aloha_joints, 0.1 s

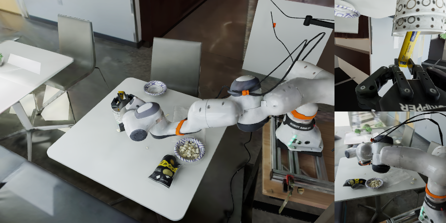R joints 52 87 -63 -58 -24 130 109, 855 115 197, 62 -77 -15, 78 63 -1, 27. Camera 315 995 997, 24 -70 -67, -95 -31 0
[0.911, 1.527, -1.108, -1.014, -0.425, 2.274, 1.896, 0.31]

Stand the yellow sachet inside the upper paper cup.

[0.840, 1.583, -1.073, -0.886, -0.434, 2.233, 1.921, 0.00]
